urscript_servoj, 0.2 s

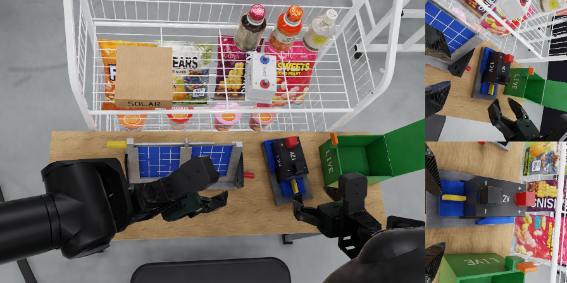R joints 6 -58 55 -123 -66 14 -50, 298 -182 -39, 60 10 -79, 16 -99 -1, 76. L joints 108 109 61 -133 54 15 4, 295 68 78, 27 -70 -67, -93 -36 1, 32. Camera 133 204 854, 31 -15 -94, -5 -99 14
servoj([0.0999, -1.0172, 0.9538, -2.1546, -1.1549, 0.2427, -0.8681]) # right
rq_move(38) # right
servoj([1.8776, 1.8939, 1.0641, -2.3295, 0.9500, 0.2627, 0.0637]) # left
rq_move(165) # left

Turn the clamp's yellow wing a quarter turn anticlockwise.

servoj([0.0899, -0.9684, 0.9679, -2.1579, -1.1453, 0.2688, -0.9221]) # right
rq_move(153) # right
rq_move(163) # left
